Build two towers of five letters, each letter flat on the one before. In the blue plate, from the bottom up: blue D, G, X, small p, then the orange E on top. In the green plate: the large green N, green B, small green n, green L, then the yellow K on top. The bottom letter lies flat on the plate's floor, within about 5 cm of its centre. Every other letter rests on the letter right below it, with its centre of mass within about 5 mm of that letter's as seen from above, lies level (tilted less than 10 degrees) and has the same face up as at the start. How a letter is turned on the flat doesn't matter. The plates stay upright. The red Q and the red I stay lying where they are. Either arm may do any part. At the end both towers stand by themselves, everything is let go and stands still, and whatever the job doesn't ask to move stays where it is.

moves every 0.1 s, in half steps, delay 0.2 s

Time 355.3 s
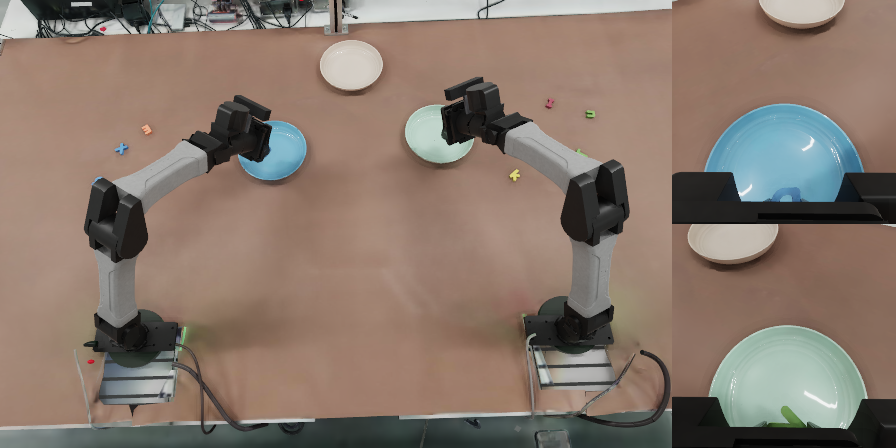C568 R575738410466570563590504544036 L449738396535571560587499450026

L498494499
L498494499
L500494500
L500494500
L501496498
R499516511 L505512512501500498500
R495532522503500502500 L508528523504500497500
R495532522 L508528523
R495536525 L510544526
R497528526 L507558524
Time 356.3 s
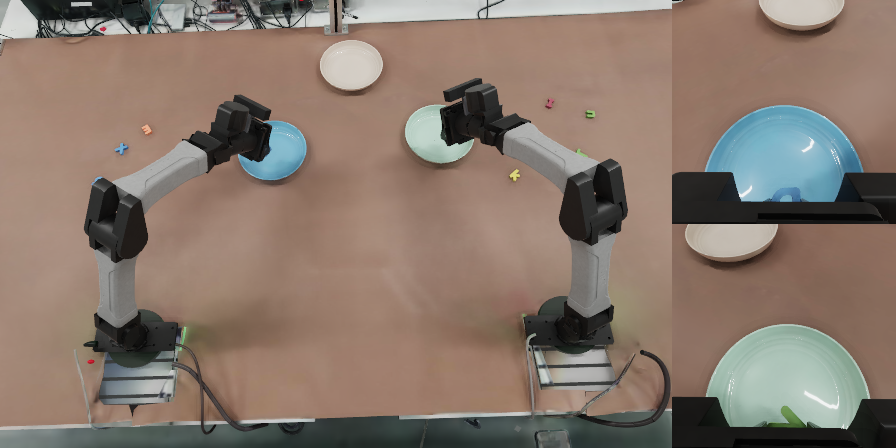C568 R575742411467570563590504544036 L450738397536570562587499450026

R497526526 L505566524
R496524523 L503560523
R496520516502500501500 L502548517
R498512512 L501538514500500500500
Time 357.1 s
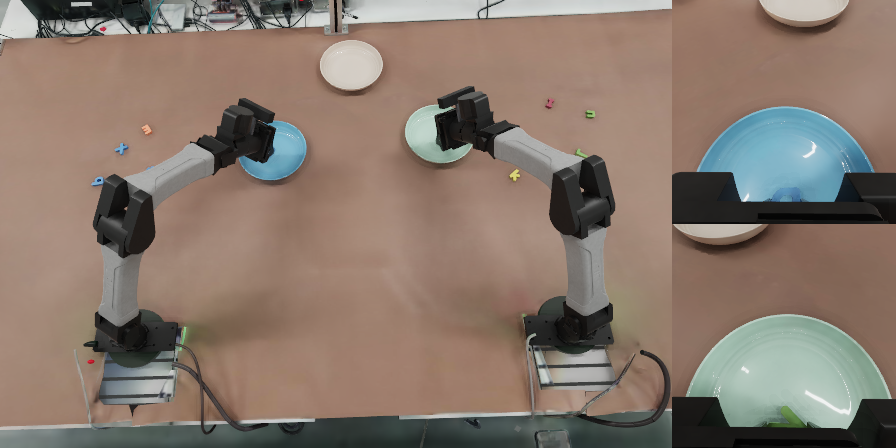C568 R574750412467570563590504544036 L451744400536569563587499450026

R503514504 L494552499494500503500
R503510504 L495546502494500503500
R502506505 L496542503494500503500
R502506505 L496540503
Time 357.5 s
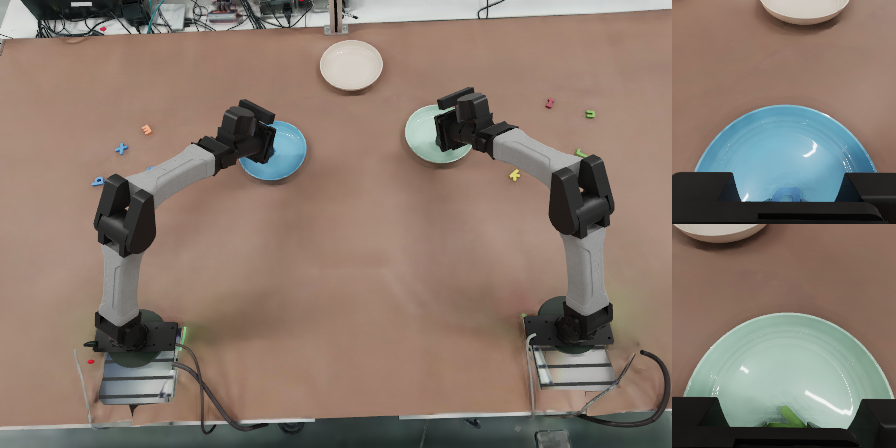C568 R574751412467571562590504544036 L451746399536570562587499450026

R502506505 L496538503
R502506505 L498530503
R501506503 L499514506
L502496505
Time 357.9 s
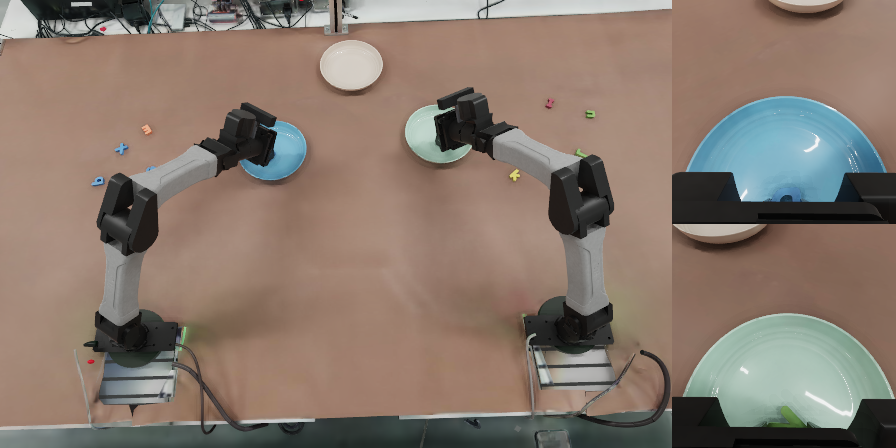C568 R574751412467571563590504544036 L450751399535572560587499451026

L503492506
R501496503 L503492506
R501496503 L503492506
L503494504
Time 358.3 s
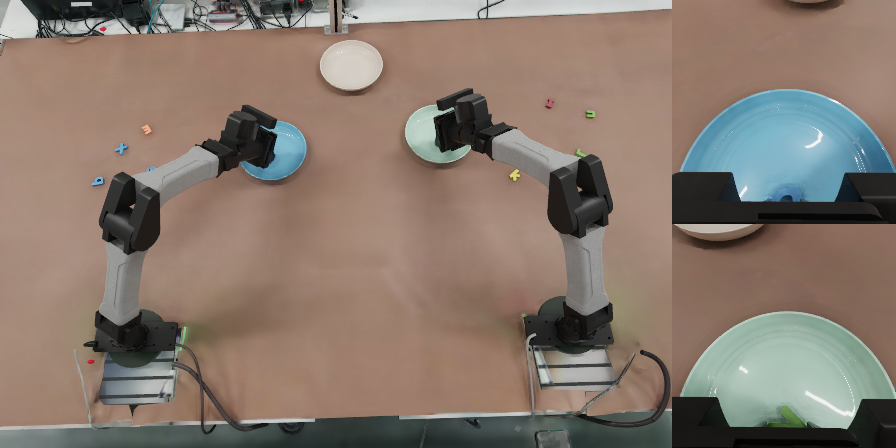C568 R574752413467571563590504544036 L450752399534572560587499451026

L503496502
hold
hold
hold
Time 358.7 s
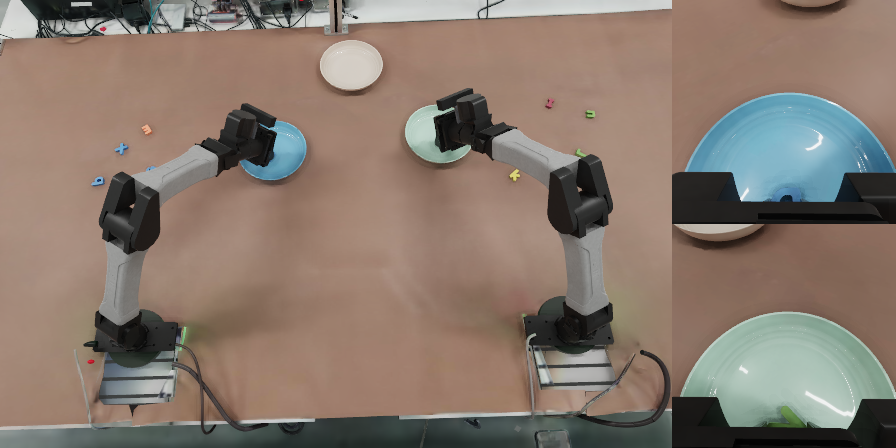C568 R574752413467571563590504543036 L450751400535572560587499451026

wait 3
R500498500500500500514 L501500498500500500514
R500498500500500500513 L501500498500500500513
R500498500500500500509 L501500498500500500508
hold
hold
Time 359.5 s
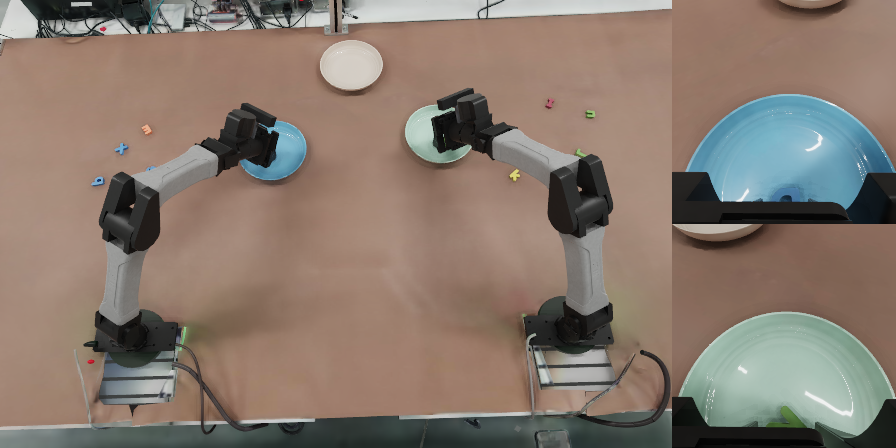C568 R574752413467571563590504543048 L450751400535572560587499451040

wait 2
R498480503503500502500 L502482501504500497500
R497462505506500501500 L503462504507500495500
R498426508513500505500 L499426506513500493500
R500392512518500508500 L495390509517500491500
R533356507522502510500 L456358512519496490507
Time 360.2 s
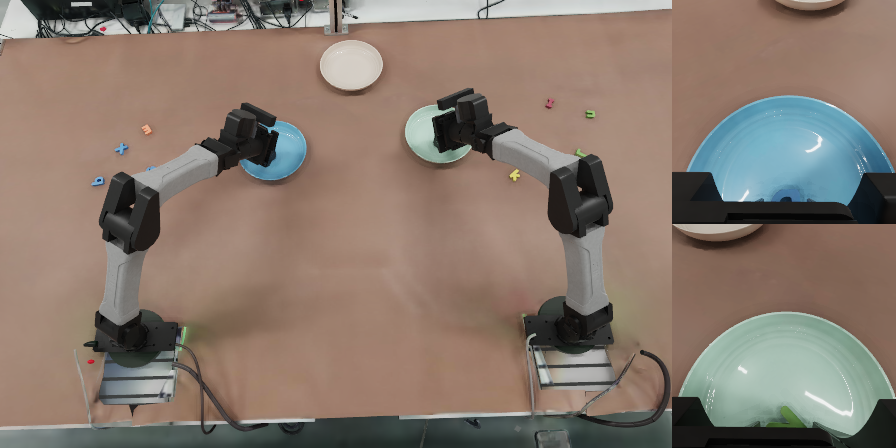C568 R574752413467571563590504543048 L450750400535571561587499451039

R567326503525504509500 L416330515520492488507
R613338487519506506500 L366344510516486493505
R638372470512506502500 L331384499505484498500
R649426446501506498500 L320440477494486506500
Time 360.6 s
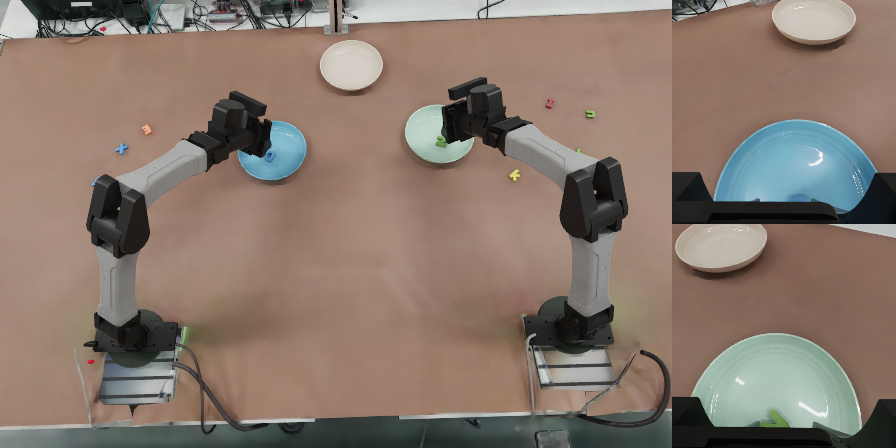C568 R582733415467562571592503540049 L443732405536562570589499455047

R645464432493504496500 L325484460483488509500
R635484418490502494500 L334506440479490509500
R631488408489500496500 L339506431480492507500
R627486399490500497500 L342500421481492505500
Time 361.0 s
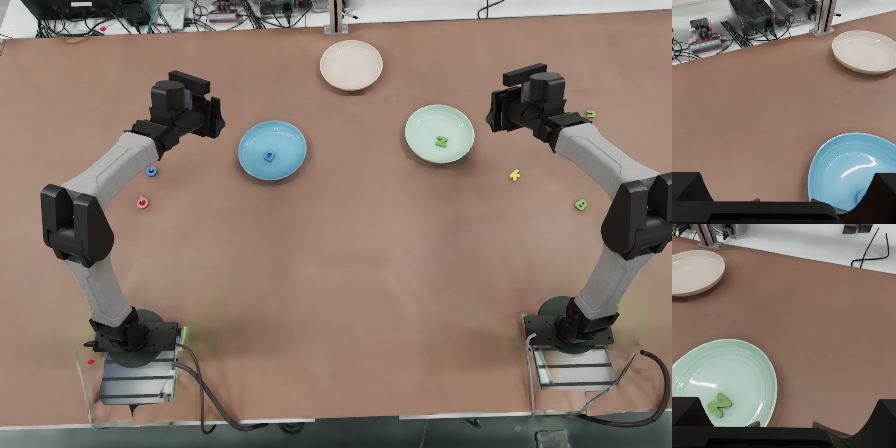C568 R609724411475561575595502531049 L413724407525562574595500468047

R625482396492500498500 L346492419485490503500
R616484386492500498500 L356500413487490502500
R609488380492500498500 L368512408486492501500
R598496369489500499500 L395534409486494501500
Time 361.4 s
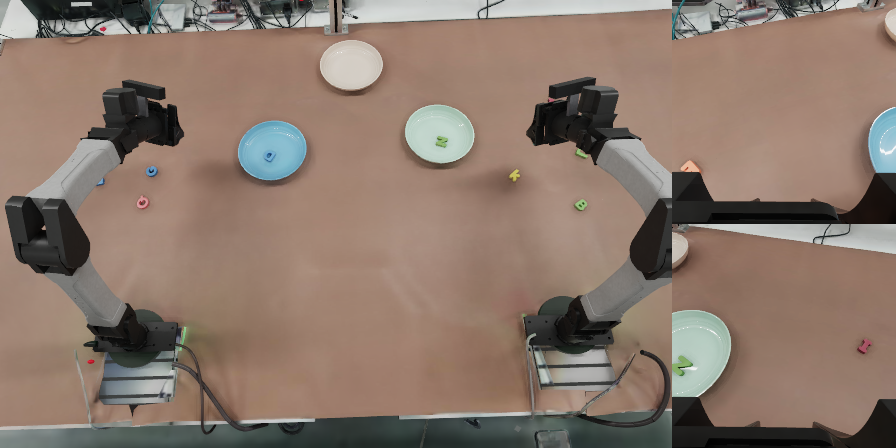C568 R634723398481564574597501524049 L385725399516567573598500479047

R592504364488500500500 L414546415488498500500
R577518362487500502500 L448554430491502500500
R564530361487500502500 L469550453498504499500
R541546374489498503500 L489528478505506498500
